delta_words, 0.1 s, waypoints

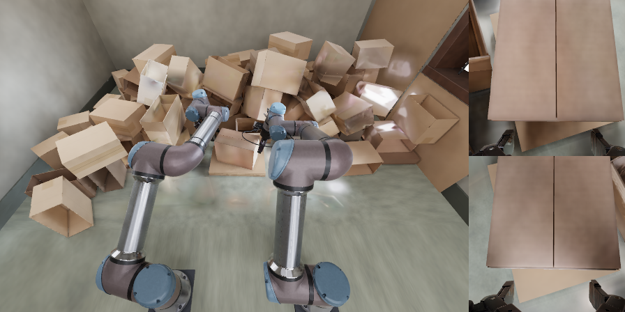R 141 858 825, -19 98 7, 34 0 94, 87. L -147 858 933, 20 98 -7, -34 0 -94, 88. Camera 1046, -2 75 66, 100 3 0

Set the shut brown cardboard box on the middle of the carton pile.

R right 9 up 34 near 3 tipaway 0 close 1 L left 10 up 33 away 3 tipaway 0
